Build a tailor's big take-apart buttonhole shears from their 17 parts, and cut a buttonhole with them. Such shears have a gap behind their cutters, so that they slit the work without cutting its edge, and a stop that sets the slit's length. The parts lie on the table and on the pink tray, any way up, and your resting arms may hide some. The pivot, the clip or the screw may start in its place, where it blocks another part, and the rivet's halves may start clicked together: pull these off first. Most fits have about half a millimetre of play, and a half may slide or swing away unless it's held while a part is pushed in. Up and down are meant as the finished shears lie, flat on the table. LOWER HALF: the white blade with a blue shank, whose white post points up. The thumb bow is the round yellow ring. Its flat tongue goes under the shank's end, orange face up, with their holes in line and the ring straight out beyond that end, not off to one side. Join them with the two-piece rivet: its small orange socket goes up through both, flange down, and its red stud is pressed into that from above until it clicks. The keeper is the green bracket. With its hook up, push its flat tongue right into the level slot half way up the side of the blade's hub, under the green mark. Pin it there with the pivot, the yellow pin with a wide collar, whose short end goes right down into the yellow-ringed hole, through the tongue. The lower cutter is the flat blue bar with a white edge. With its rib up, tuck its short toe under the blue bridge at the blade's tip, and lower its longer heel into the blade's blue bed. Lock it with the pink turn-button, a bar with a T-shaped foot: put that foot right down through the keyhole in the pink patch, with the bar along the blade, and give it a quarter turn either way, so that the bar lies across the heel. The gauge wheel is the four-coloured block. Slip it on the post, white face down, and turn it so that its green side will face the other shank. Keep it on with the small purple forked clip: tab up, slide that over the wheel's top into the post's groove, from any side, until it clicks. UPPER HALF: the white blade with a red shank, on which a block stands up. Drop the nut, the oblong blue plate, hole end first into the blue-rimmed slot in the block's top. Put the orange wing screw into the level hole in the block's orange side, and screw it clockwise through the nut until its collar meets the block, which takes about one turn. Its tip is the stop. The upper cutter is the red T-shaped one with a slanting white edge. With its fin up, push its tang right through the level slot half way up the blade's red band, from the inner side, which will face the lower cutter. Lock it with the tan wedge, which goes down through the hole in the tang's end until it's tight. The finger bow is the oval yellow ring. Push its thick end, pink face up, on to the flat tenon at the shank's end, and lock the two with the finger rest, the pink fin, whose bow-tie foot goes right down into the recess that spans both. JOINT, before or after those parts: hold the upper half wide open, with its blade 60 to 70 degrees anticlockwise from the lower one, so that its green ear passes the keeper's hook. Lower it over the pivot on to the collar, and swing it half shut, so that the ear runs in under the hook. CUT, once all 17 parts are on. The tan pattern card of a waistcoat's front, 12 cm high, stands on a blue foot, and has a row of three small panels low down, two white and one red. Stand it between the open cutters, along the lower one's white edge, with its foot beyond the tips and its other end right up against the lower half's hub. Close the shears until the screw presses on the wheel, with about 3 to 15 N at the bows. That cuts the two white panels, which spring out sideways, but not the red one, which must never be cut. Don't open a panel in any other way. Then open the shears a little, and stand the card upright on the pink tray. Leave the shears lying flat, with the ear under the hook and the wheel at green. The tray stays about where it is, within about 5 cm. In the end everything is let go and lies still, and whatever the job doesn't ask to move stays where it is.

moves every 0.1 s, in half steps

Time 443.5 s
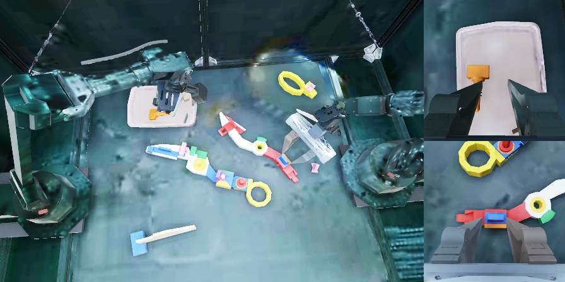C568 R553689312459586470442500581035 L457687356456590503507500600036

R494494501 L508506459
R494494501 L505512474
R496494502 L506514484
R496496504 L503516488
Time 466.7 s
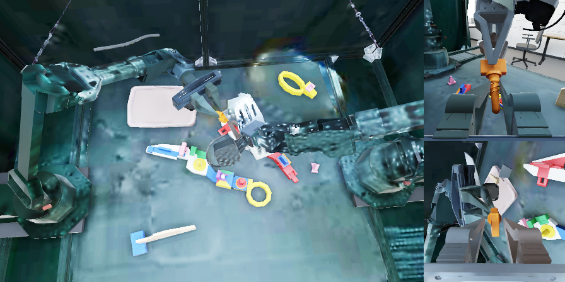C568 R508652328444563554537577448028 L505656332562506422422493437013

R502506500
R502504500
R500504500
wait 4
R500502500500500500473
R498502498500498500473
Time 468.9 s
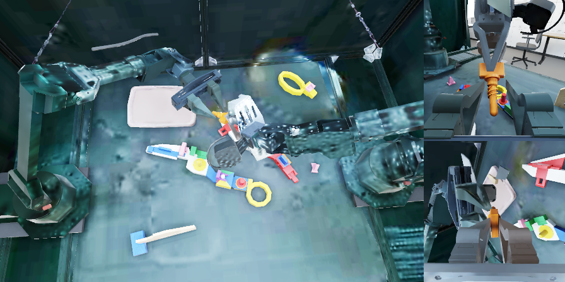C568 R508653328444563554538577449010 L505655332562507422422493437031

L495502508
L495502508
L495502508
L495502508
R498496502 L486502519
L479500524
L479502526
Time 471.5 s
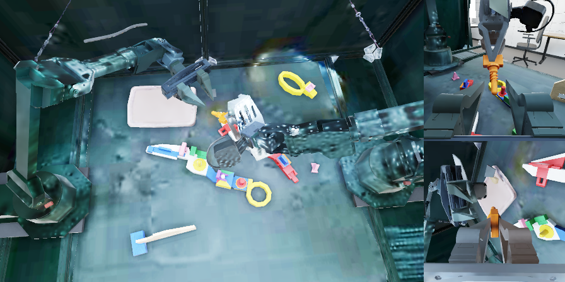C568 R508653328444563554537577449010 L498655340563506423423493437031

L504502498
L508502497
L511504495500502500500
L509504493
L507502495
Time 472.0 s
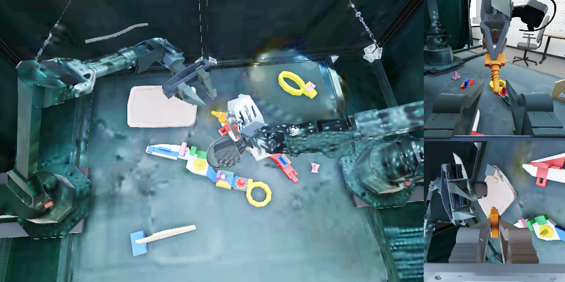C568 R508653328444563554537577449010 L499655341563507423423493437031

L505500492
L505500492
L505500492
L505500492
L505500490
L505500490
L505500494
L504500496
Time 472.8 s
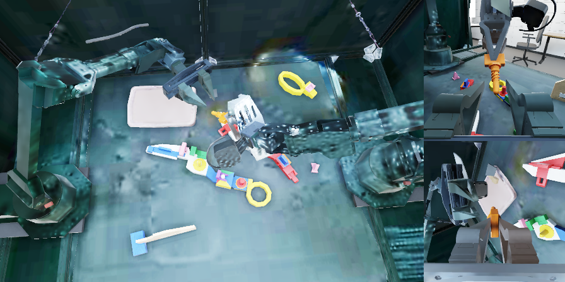C568 R508653328444563554537577449010 L499655340563507422423493437031

L502500496
L503500494
L503500494
L503500494
L503500494
L503500494
L502500496
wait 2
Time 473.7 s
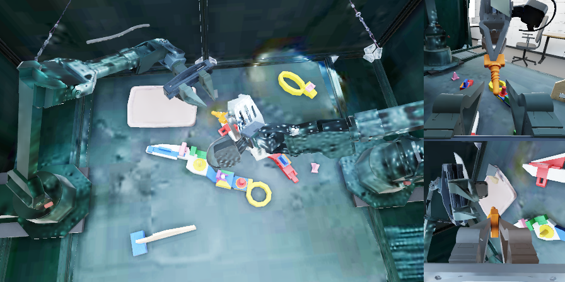C568 R508653328444563554537577449010 L499655340562506422422493437031

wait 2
R502498498
R504496496
R502496496
R502496496
R502496496
R500494496
R500494496
R501494494
R501496494
R501496494
R501496494
R501494494
R501494494
R500494496
R500494496
R500494496
R500494498
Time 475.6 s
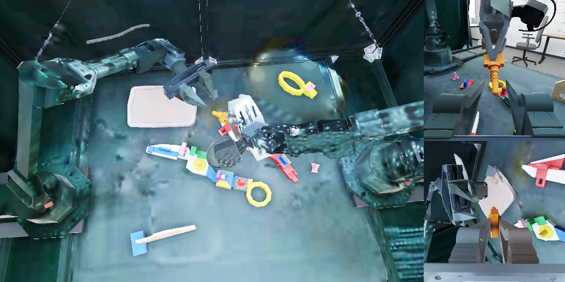C568 R508653328445563554537577449010 L499655340562506422422493437031

hold
hold
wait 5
R529500495
R555498492
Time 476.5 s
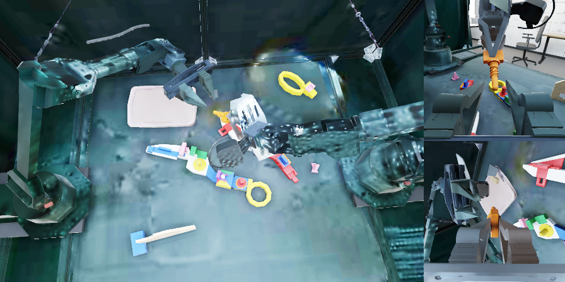C568 R510651327444562554537578449010 L499655340562506422422493437031

R596502482
R623506478
R638508470 L503506494521510492515
R640512464 L507514489542518484515
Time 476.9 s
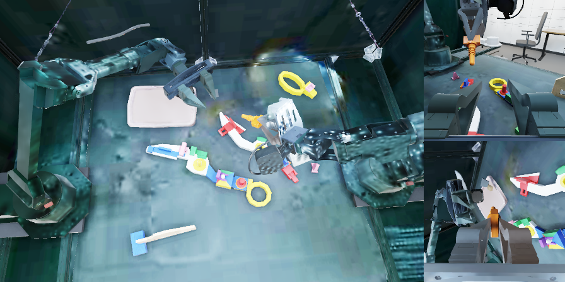C568 R530649322442561554536578449010 L500656339560510421421500439041

R637514456 L512526481569536471508
R634514451501500494491 L512532479586548463500
R612510443501500494491 L514536479593560457500
R591508439501502492491 L514536479593566455500
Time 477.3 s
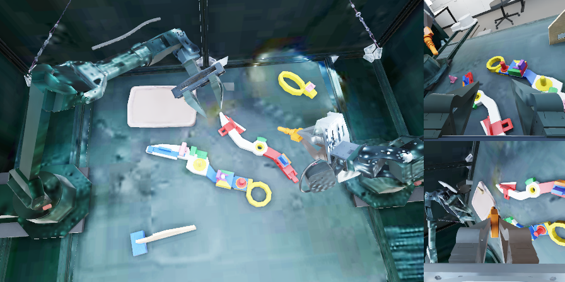C568 R551647312441562553535578448010 L502661335542539418413543476045

R536504419503502492491 L514538479589574455500
R494500403505502492491 L514536481583578454500
R437494405505502494491 L514536485577582454500
R404492416504502496491 L516534486575586455500
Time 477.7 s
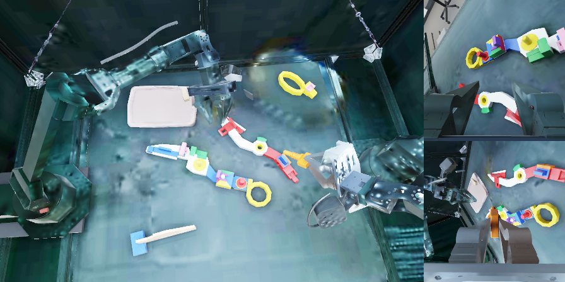C568 R549645296443563553537577449010 L504668331519568429435563543045

R380494431 L515534488573592457500
R371494441 L515530489569594459500
R369496448 L515530491564598460500
R370498452 L517524494562600462500
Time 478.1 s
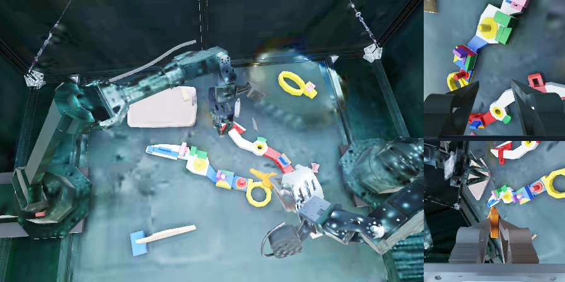C568 R530643285443563553537577449010 L505676327504586450484550585045

R400500456 L515520491560604466500
R426500458 L517516494559604470500
R460502476 L517520494555604475500
R481506490 L517522496552602479500
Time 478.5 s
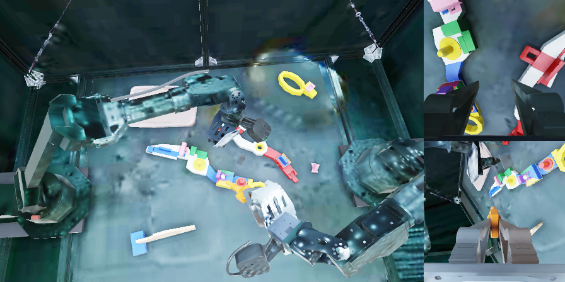C568 R516641278443563553537577448010 L507685324497598483558516580045

R492508499 L512526501542578484500
R496510502 L510526503531558487500
R498508502 L505508509519530492500
R498508502 L505492513511512493500
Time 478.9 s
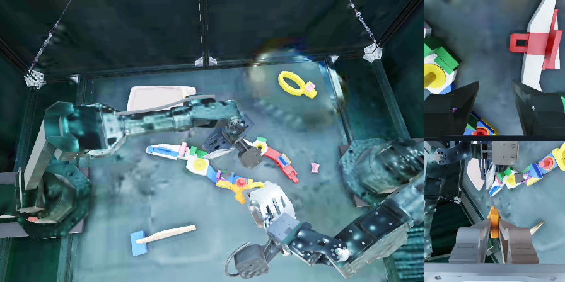C568 R516641278443563554537577448010 L508692322498600498581502559045

R498508502 L503480510507502495500
R496508502 L505476509505502494500
R496508502 L503478510505502494500
R498506502 L503478508505502494500
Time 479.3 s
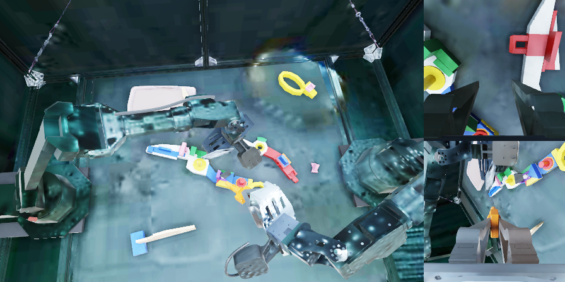C568 R516642278444563554537577449010 L508692323498600499581502558045

R498506502 L505476509505500494500
R498506502 L505476509503500494500
R498506502 L505476509505502494500
R498506502 L505476509503500494500
R498506502 L505476509505500494500
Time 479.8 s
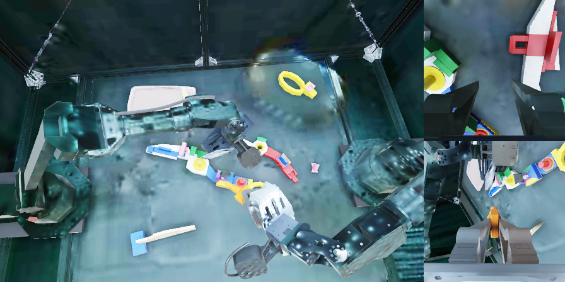C568 R516642278444563554537577449010 L508692323499600499581502558045

R498504502 L505476509503500494500
R498502502 L505476509505500494500
L505476509505500494500
L505476509505500494500
L505476509503502494500
L505476511503500494500
L503478508
L505478509504502496500
L505476509505502494500
L514480518505500494500
L527480527505500494500
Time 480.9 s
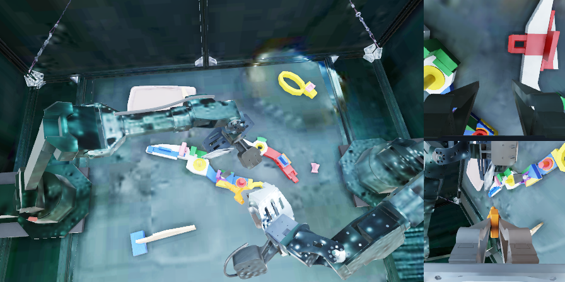C568 R515642278444563554537578449010 L509691323499600499581501558045

L535486532
L535496536
L532502539
L532504541
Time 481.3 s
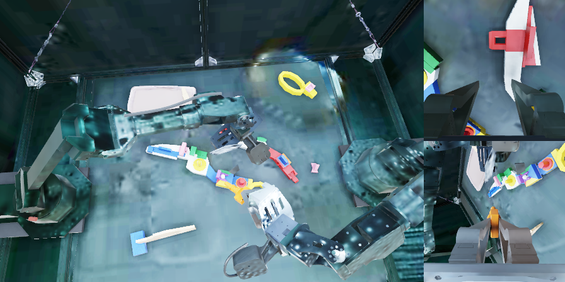C568 R515642278444563554537578449010 L514691326500600500582500558045

L521500532
L515504528
L516506524
L514508524
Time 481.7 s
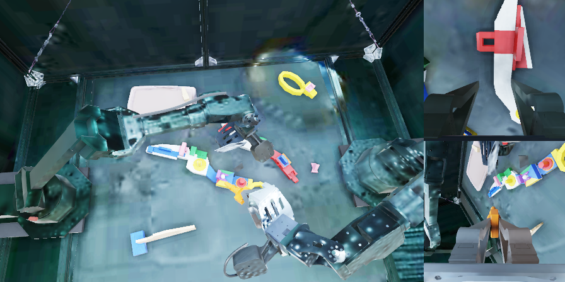C568 R515642278444563554537578449010 L518694328500600500581500558045

L510504523
L508504521
L504506521
L502508518
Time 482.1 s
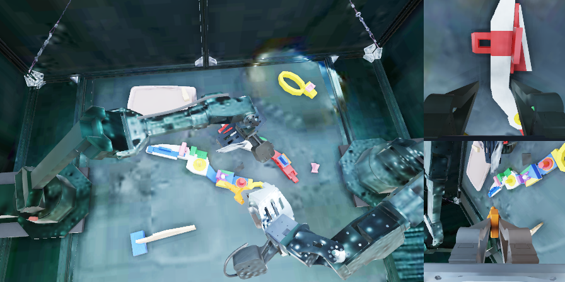C568 R515642278444563554537578449010 L518697329500600500581500558045

L502508518
L498506516
L496502516
L498498516
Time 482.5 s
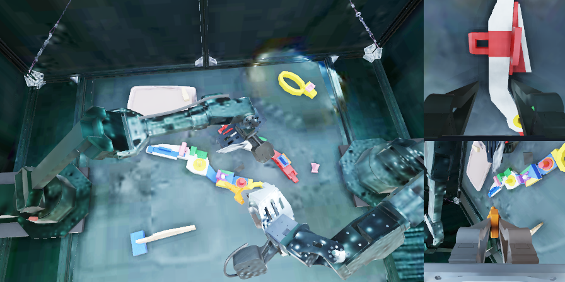C568 R515642278444563554537578449010 L519698329501600500581500558045

L498498516
L498498516
L498496516
L498496516
L498496516
L498496516
L498496516
L499496514
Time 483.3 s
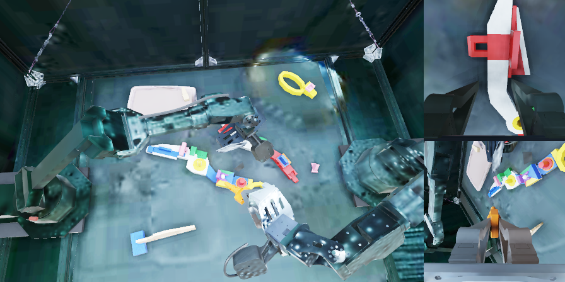C568 R515642278444563554537578449010 L518698330500600500581499558045

L499496510
L502496504
L502496500
L502496500
L502496500
L502496500
L502496498
L502496500
L502496498
L502496498
L502496498
L502494498
L502492498498502500500
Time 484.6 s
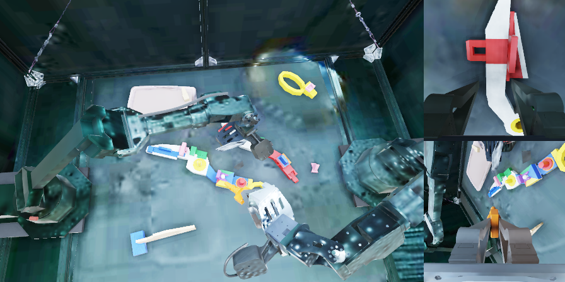C568 R515642278444563554537578449010 L518698331501600501581499558045

L504492498
L504492498
L504498500
L502502500
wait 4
L500506500
L502510500
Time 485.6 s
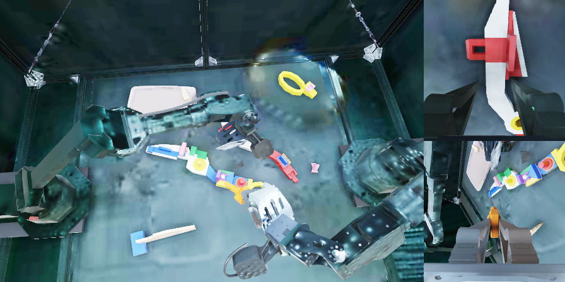C568 R515642278444563554537578449010 L518698331501600500582499558045

L500508500
L500506500
L498504500
L498504500
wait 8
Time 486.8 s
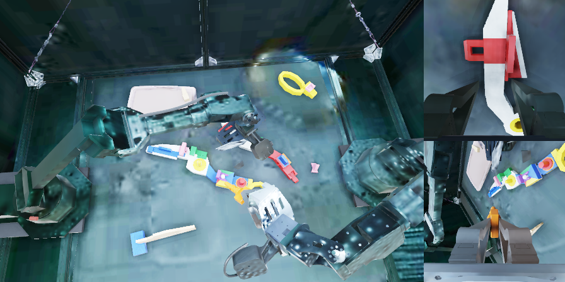C568 R515642278444563554537578449011 L519698331501600500582499558045

L500500498502498500465
L498500498502498502465
L498502500500500502478
L500500498500500500488
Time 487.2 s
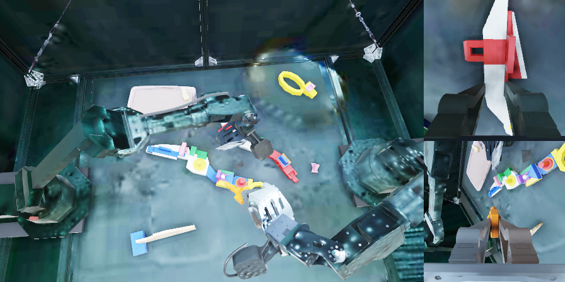C568 R515642278444563554537578449011 L518699331501600500582499558024

L500500498500500500488
L500500498500500500488
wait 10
R517488496
R535476490
R562454480500500502491 L500474496502498500490
R582438468 L501450492
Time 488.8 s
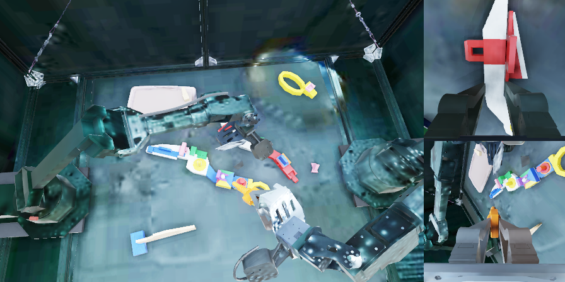C568 R521637276444562555537578449011 L518698331500600500581500558024

R594432465 L481424466511490509490
R598432466 L470400443521482514490
R594432467 L461392414531478515490
R590434469496500500491 L454398399537476514490
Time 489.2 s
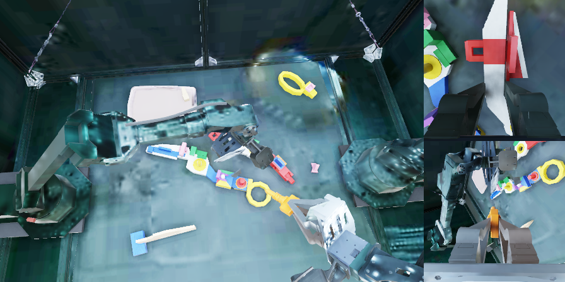C568 R537626270444562555537579450011 L510687321487599511572502569024

R573446477 L450410400541476508490
R556458482 L447416406544476503490
R531474491 L446420416547478497490
R515486495 L444424416547480493490
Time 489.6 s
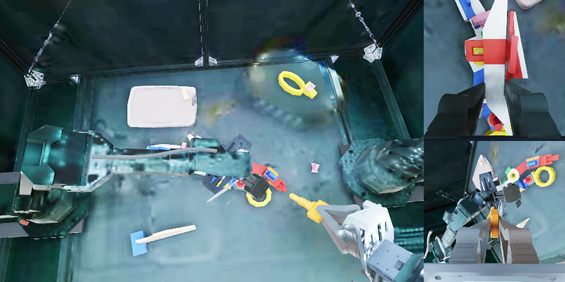C568 R545621267444562555537578450011 L500676304480592534560485578024

R506492499 L446428418548482485490
R504494498 L448432418548482481490
R504494498 L450436418549484475490
R504494498 L450440420547486471490
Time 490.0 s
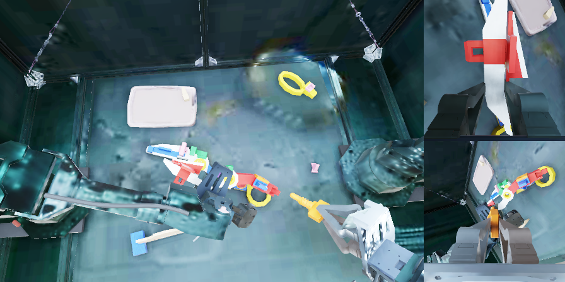C568 R545620267444562555537578450011 L490667289483581556547457577024

R504496498 L453452425546490465490
R502496498 L457458429542492462490
L469480449534496467490
L481498466525498476490
